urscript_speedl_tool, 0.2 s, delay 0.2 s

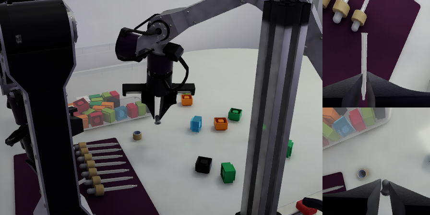R -9 445 828, -5 96 29, 100 3 7, 10. L -190 455 554, 17 98 -8, 66 -18 -73, 5. Camera 518, 0 46 89, 100 0 0

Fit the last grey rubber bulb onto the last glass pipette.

speedl(in_tool([-0.078, -0.051, -0.021, 0.57, -0.11, 0.38]), a=5) # right
rq_move(255) # right
speedl(in_tool([0.039, -0.002, -0.012, -0.12, 0.04, -0.24]), a=5) # left
rq_move(255) # left
